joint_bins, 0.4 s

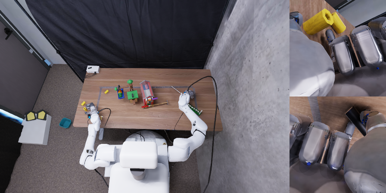R joints -16 -49 -62 -79 -32 -48 31, 621 -449 9, -15 -20 -97, -71 70 -3, 14, tips -53 -151 231, -51 -172 231, -28 -145 135, -6 -146 132, 13 -153 122. L joints 70 37 -2 -93 132 -10 -25, 480 599 25, 6 96 -26, 100 -4 7, 45, tips -74 140 219, -75 197 220, -37 152 123, -16 154 122, 3 162 113. Camera -103 -32 1455, 46 2 -89, 1 -100 -2

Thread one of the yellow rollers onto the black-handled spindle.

128 128 128 128 128 128 128 0 128 128 128 128 128 128 128 128 128 128 128 128 128 128 128 124 128 130 135 129 130 132 119 128 128 128 128 128 128 128 128 128 128 128 128 128 128 128
